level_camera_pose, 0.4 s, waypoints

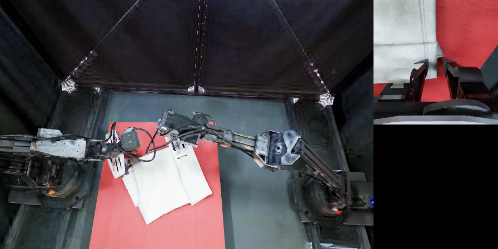R -21 737 294, 13 99 11, -32 -6 94, 22. L -167 737 242, 52 84 19, -33 0 94, 25. Camera 848, 1 89 45, 100 -1 0
R495684323513599511468494594022 L458684310552584519467500594025

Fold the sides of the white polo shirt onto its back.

R494686323512599512466493594022 L458688310551584518467499595025
